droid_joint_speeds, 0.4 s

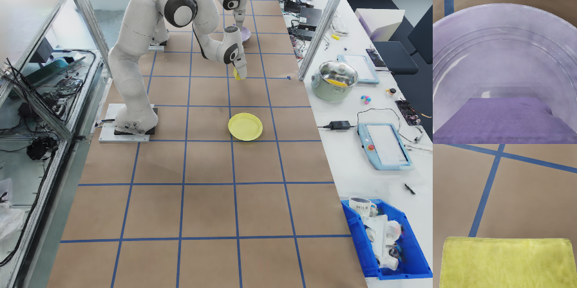R joints 22 31 5 -123 -28 166 85, 523 -66 93, 25 5 -97, 24 -97 1, 52. L joints -13 33 17 -124 -20 153 66, 550 419 56, -1 0 -100, -3 -100 0, 50. Camera 335 -1138 1010, 4 53 -85, 100 -3 3

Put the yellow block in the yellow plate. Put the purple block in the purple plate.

[-0.20, -0.08, -0.01, -0.16, 0.00, 0.09, -0.11, 0.37, 0.01, 0.01, -0.01, 0.01, 0.01, 0.00, 0.00, 0.39]
